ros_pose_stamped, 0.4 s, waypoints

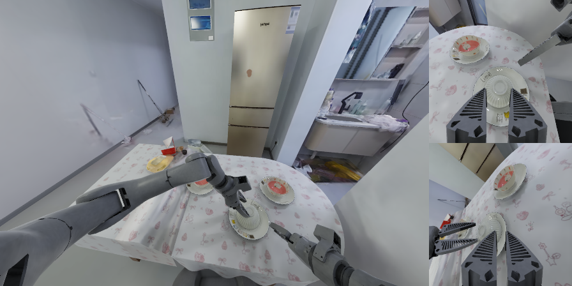R 288 -245 85, 71 26 -66, -37 -66 -65, 24. L 375 -132 94, 0 -53 -85, -100 1 -1, 65. Base. Camera 47 24 696, 84 -1 -55, -1 -100 0
right_pose: {position: {x: 0.2883, y: -0.2450, z: 0.0855}, orientation: {x: -0.855, y: 0.312, z: -0.317, w: 0.266}}
right_gripper: {position: 0.0245}
left_pose: {position: {x: 0.3752, y: -0.1321, z: 0.0944}, orientation: {x: 0.676, y: -0.683, z: 0.198, w: 0.195}}
left_gripper: {position: 0.0654}
base: {forward: 0.0000, left: 0.0000, turn_left: 0.000}

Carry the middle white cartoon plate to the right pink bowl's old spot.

right_gripper: {position: 0.0261}
left_pose: {position: {x: 0.3563, y: -0.2095, z: 0.1643}, orientation: {x: 0.717, y: -0.543, z: 0.267, w: 0.347}}
left_gripper: {position: 0.0262}
